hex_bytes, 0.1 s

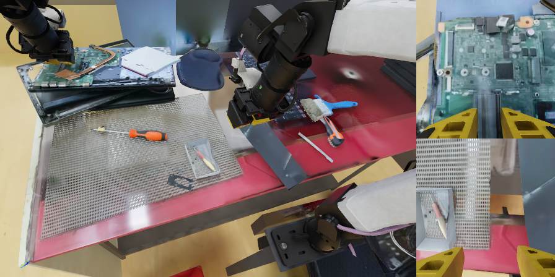R 133 346 318, -13 98 12, 92 7 39, 43. L -345 366 500, -11 89 44, 98 1 22, 19. Camera 463, 10 79 60, 99 -13 0

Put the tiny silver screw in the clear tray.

8068AB7BD7FA80582E76B8088057E97FB80B7FBA36
